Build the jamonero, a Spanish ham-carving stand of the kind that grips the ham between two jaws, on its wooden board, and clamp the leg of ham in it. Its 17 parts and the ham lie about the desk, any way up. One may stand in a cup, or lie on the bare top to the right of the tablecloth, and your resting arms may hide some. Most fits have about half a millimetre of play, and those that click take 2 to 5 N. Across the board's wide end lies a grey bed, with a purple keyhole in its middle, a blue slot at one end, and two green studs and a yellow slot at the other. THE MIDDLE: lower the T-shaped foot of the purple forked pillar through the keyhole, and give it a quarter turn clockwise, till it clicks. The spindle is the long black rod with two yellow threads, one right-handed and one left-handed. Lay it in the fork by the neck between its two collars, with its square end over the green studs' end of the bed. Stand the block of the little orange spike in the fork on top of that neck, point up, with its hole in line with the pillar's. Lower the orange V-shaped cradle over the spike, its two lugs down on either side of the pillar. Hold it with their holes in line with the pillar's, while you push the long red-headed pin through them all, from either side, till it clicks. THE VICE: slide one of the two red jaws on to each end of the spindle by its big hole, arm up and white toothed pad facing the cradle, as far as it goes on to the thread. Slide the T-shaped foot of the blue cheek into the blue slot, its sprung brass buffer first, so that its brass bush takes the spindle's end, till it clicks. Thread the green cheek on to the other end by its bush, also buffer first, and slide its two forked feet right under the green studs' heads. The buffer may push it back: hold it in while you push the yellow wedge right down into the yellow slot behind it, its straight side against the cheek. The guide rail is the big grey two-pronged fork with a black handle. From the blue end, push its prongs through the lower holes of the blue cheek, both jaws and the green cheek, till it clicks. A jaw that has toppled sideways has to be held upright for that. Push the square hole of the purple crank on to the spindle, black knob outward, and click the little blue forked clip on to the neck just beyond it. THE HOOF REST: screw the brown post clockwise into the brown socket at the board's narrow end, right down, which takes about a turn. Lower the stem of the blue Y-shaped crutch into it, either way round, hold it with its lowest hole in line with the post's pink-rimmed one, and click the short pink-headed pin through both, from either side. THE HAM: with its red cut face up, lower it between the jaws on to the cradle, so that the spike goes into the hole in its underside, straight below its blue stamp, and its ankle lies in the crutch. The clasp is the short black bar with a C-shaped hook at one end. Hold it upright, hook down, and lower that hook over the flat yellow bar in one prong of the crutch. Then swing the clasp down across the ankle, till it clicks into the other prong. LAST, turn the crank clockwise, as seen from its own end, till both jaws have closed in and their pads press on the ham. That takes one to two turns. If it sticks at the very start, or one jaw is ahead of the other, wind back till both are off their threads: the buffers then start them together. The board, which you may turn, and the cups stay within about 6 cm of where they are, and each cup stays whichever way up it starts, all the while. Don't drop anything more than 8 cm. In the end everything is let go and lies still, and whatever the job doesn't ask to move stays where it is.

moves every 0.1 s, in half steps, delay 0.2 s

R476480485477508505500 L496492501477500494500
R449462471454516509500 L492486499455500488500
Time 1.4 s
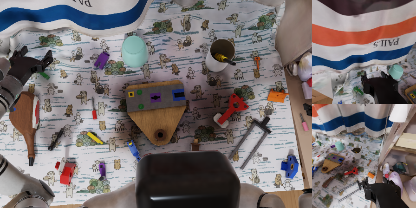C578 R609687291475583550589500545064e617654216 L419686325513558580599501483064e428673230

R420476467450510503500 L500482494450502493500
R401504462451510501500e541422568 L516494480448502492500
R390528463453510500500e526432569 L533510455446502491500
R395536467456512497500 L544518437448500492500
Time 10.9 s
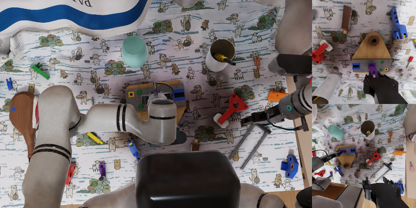C578 R568695276476596489597525507064e623634252 L501722303495593537401500488030e452649274

L499504504
L500510506
L499508504
L500508500
L501512498
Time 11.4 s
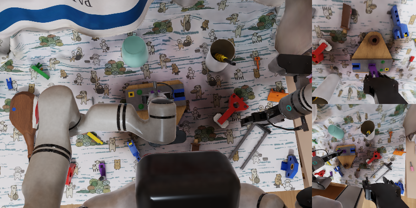C578 R568695276476596489597525507064e623634252 L501723304495593537401500488030e452649274

L500500500
L500500500
L499504502
hold
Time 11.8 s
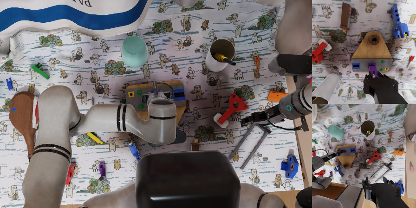C578 R568695276476596489597525507064e623634252 L501723304495592538401500488030e452649274

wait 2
L501502496
L501506492
L500508494
L497508497
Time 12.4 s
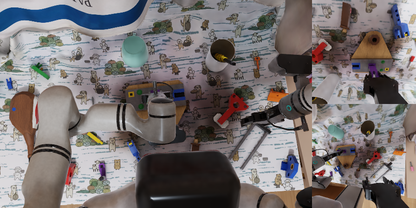C578 R568695276476596489597525507064e623634252 L501723304495593537401500488030e452649274

L498510499e500490506
L499510502e501486509
L502508501
L504508499
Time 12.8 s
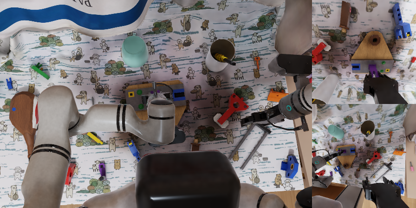C578 R568695276476596489597525507064e623634252 L501725304496593538401500488030e452649274

L504506495
L503500492
L500494494e501484509
L496494492e499482510
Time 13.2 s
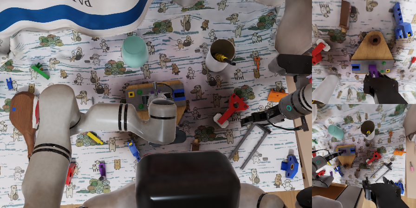C578 R568695276476596489597525507064e623634252 L501725304495592538401500487030e452648275

L495498496
L496506501
L499510502
L503510503
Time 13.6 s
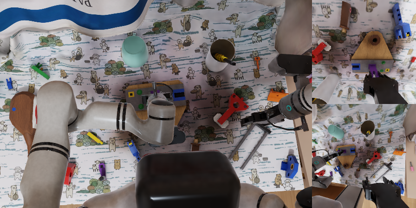C578 R568695276476596489597525507064e623634252 L501724304496592538401501488030e452646276

L504508499
L504504495
L501498496e504486508
L499492496e500480511
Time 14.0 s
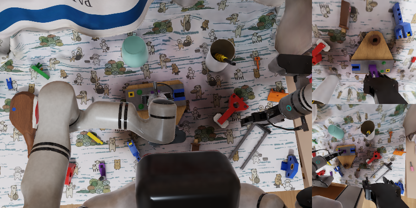C578 R568695276476596489597525507064e623634252 L501725304495593538401500488030e452646276

L499492497
L499500497
L501506496
L501508496
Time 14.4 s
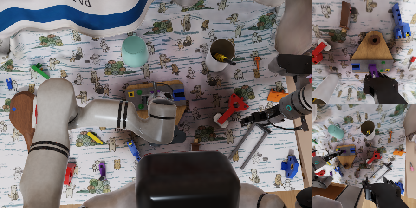C578 R568695276476596489597525507064e623634252 L501724304496592538401500488030e452644277

L500500500
L500500500
hold
hold
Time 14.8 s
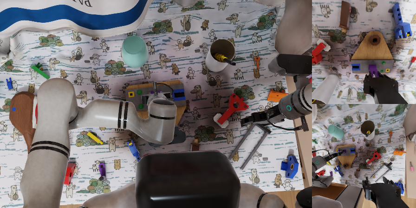C578 R568695276476596489597525507064e623634252 L501725304495593538401500488030e452644277

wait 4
L501504498
L501506498
L501504498
hold
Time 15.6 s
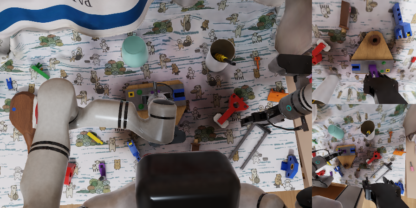C578 R568695276476596489597525507064e623634252 L501725304495593538401500488030e452644277

hold
hold
hold
L500500500
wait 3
L500500500500516500490
L500500500500532500490
L500500500500536500490
L500500500501536498490
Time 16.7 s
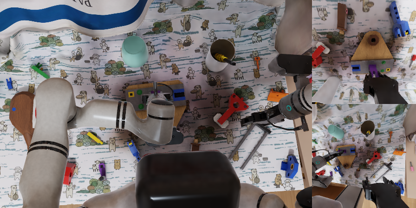C578 R568695276476596489597525507064e623634252 L501725304498592538400499496030e450643277

L500500500501538498490
L500500500500538500490
L500500500498536499490
L500500500499538497490
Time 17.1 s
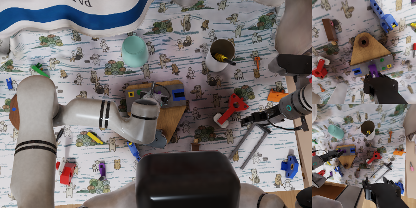C578 R568695276476596489597525507064e623634252 L501725304508592537403499524030e442640277

L500500500501538498490
L500500500501536498490
L500500500500536500490
L500500500498536499490
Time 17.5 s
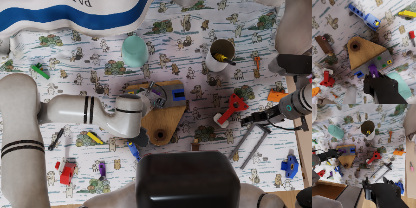C578 R568695276476596489597525507064e623634252 L501725304518592533414499550030e435636277

L500500500498536499490
L500500500501536498490
L498500499501536498490e479486494
L498500499498536499490
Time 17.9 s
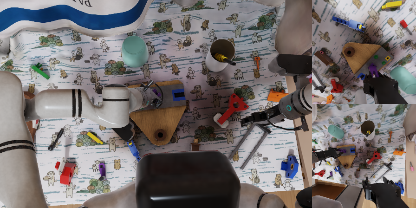C578 R568695276476596489597525507064e623634252 L501725304527593527431499572030e430631277

L500500500498534499490
L500500500498534499490
L498500499498536499490
L499500497498534499490
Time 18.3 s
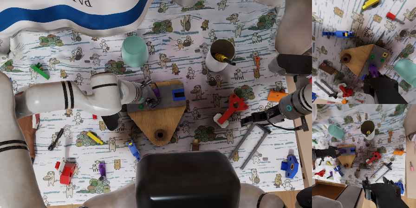C578 R568695276476596489597525507064e623634252 L501725304532593519450499587030e427628276

L499500497500528500490
L498500499500524500490e499514497
L498500499498524499490e501516496
L498500499497526501490
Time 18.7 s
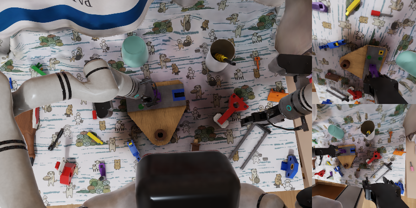C578 R568695276476596489597525507064e623634252 L501725304537592510477499597030e427627277

L501500498497514501490
hold
hold
hold
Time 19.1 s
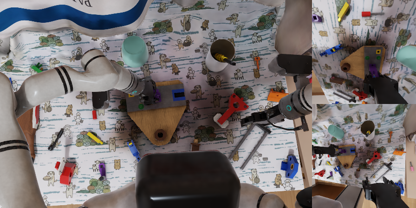C578 R568695276476596489597525507064e623634252 L501725304538592504489500599030e427629277

L498500499502502501514
L498500499502500501509
L498500499500500500507
hold
hold
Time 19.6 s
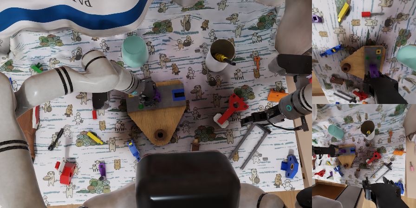C578 R568695276476596489597525507064e623634252 L501725303538593504490500600038e427628277

hold
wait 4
L492480499
L484460498
L512446521508506496500
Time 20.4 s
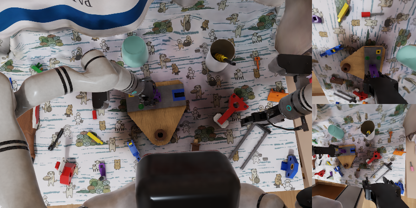C578 R568695276476596489597525507064e623634252 L500724303538593504490500599038e427628277

L544440543513512492500
L578440554519518488500
L596448552522522487500
L612454542526524486500
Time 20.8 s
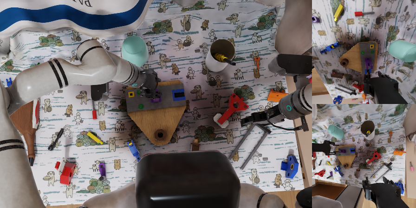C578 R568695276476596489597525507064e623634252 L505714309541591508495494600038e428624277

L617456536526522486500
L621462529528524487485e562526512
L624468528530524487485e565532508
L624480517532524488489
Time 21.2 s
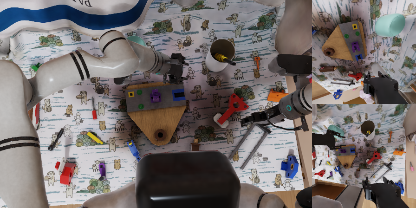C578 R568695276476596489597525507064e623634252 L526704319551584517509476597036e438624281

L626480516532524488500
L579488505519516494500
L531494496505506498500
L504500499
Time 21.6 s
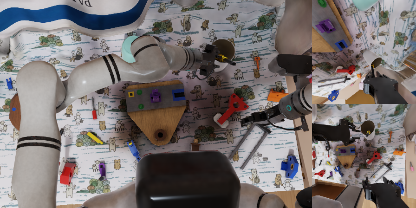C578 R568695276476596489597525507064e623634252 L549700323561576525520455587023e450629282

hold
hold
hold
hold
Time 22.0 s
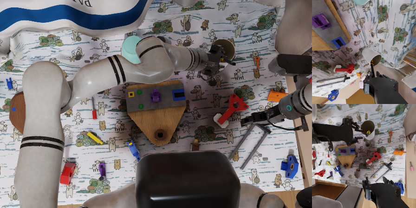C578 R568695276476596489597525507064e623634252 L551700323561575525521454586023e453629282

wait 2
L513510505
L524520511499500497500
L528522506
L519518500
L515514501
L514512503
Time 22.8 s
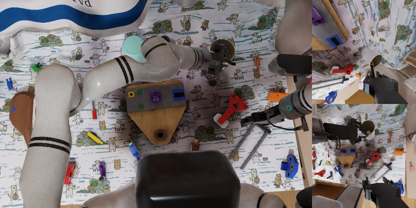C578 R568695276476596489597525507064e623634252 L554703325562574525521454586023e457632281

L513510500
L513510500
L510510501
L508506501
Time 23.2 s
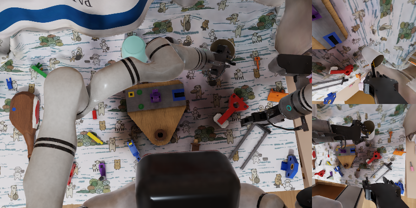C578 R568695276476596489597525507064e623634252 L556706326562574524521454586023e460634280

L506504500
L508506503
L506504500498500499477
L505500498498500499477
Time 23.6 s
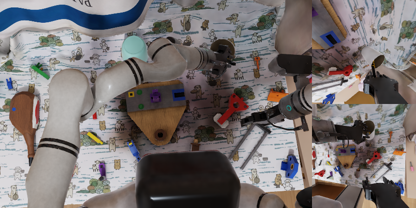C578 R568695276476596489597525507064e623634252 L558707327562574524521454586023e462635280

L501500498500500500487
L501500498500500500489
L501500498500500500489
L500500500500500500489
